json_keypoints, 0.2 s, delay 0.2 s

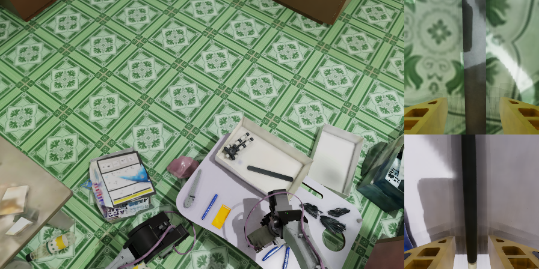R 315 -234 273, 1 -1 -100, 75 66 0, 28. L 251 162 25, 28 17 -94, 46 -89 -2, 44. Camera 159 -15 1321, 42 7 -91, 17 -99 0
{"right": {"points": [314.7, -232.8, 393.1, 297.5, -250.3, 273.2, 333.3, -218.6, 273.0]}, "left": {"points": [217.0, 140.8, 138.0, 265.6, 133.3, 24.0, 236.1, 189.7, 25.5]}}

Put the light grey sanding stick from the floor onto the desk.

{"right": {"points": [300.3, -226.1, 420.2, 294.9, -247.6, 299.8, 333.2, -218.6, 302.6]}, "left": {"points": [213.9, 140.7, 124.7, 264.1, 131.9, 11.3, 233.8, 189.0, 11.9]}}
